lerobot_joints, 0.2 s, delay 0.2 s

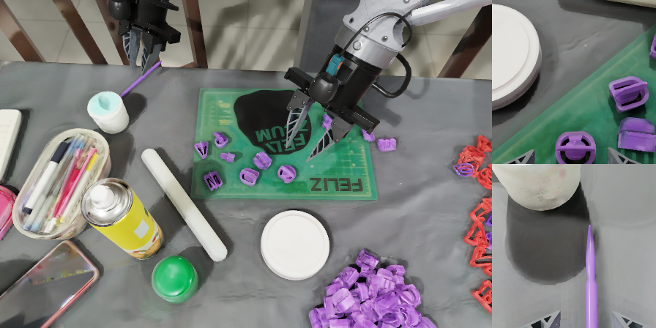R joints -51 9 -20 -135 105 -31 -48, 172 -385 38, 41 -32 -86, -62 -79 0, 24. L joints 10 -73 29 -107 -112 8 48, 362 -106 71, 45 -39 -80, -65 -76 0, 36. Camera 624 -191 536, -45 0 -89, 0 100 0
{"right_j1.pos": -51.4, "right_j2.pos": 8.7, "right_j3.pos": -20.4, "right_j4.pos": -134.7, "right_j5.pos": 105.4, "right_j6.pos": -30.9, "right_j7.pos": -47.7, "right_grip.pos": 29, "left_j1.pos": 9.9, "left_j2.pos": -72.6, "left_j3.pos": 29.1, "left_j4.pos": -106.9, "left_j5.pos": -112.4, "left_j6.pos": 7.7, "left_j7.pos": 48.1, "left_grip.pos": 43}

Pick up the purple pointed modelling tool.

{"right_j1.pos": -52.9, "right_j2.pos": 5.4, "right_j3.pos": -22.5, "right_j4.pos": -132.6, "right_j5.pos": 101.6, "right_j6.pos": -36.0, "right_j7.pos": -48.8, "right_grip.pos": 26, "left_j1.pos": 11.1, "left_j2.pos": -72.8, "left_j3.pos": 30.1, "left_j4.pos": -106.3, "left_j5.pos": -110.1, "left_j6.pos": 5.9, "left_j7.pos": 47.8, "left_grip.pos": 43}
